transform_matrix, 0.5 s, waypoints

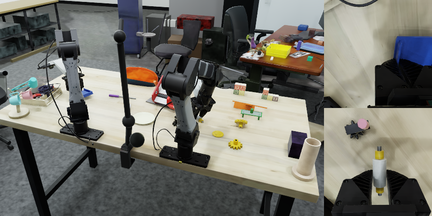R 217 -235 68, 20 26 -95, 79 -62 0, 26. L 266 462 40, -2 -3 -100, 95 -30 -2, 4. Camera -879 -484 740, 81 31 -49, 36 -93 0
right matrix: 0.583 0.788 0.197 0.217 0.744 -0.615 0.260 -0.235 0.326 -0.005 -0.945 0.068; gripper: 0.026
left matrix: 0.298 0.954 -0.024 0.266 0.954 -0.299 -0.027 0.462 -0.033 -0.015 -0.999 0.040; gripper: 0.004

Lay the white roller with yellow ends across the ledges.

right matrix: 0.392 0.880 0.269 0.333 0.867 -0.451 0.211 -0.200 0.307 0.150 -0.940 0.177; gripper: 0.000
left matrix: 0.855 0.518 0.021 0.275 0.518 -0.856 0.014 0.414 0.025 -0.001 -1.000 0.059; gripper: 0.000
